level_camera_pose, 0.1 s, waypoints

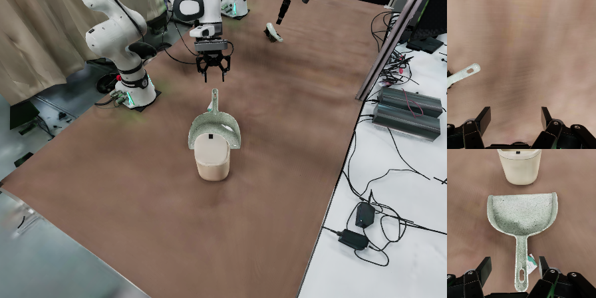R -46 662 856, 4 90 -42, -100 3 -1, 70. L 278 606 1261, -22 98 0, -30 -7 -95, 74. Camera 851, -1 80 59, 100 1 0
R488665464504590458400503499070 L570652565478598500470493405074

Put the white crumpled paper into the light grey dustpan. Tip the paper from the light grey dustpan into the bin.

R487666465500591459400500499070 L570651565478598500470493405074
